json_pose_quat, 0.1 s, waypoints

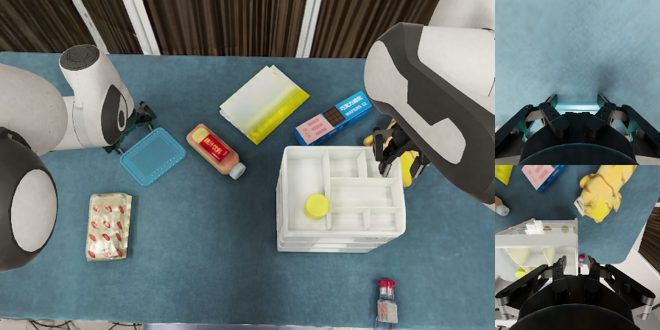R 444 -267 241, -35 -2 -94, 7 -100 0, 45. L 564 313 7, -1 0 -100, 75 -66 -1, 85. Camera 184 -22 852, 37 4 -93, 9 -100 -1
{"right": {"position": [0.444, -0.267, 0.241], "rotation": [0.005, 0.984, 0.032, -0.177], "gripper": 0.045}, "left": {"position": [0.564, 0.313, 0.007], "rotation": [0.001, -0.911, -0.413, 0.003], "gripper": 0.085}}

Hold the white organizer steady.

{"right": {"rotation": [0.006, 0.984, 0.038, -0.175]}, "left": {"position": [0.524, 0.276, 0.017], "rotation": [0.000, -0.914, -0.406, 0.003]}}
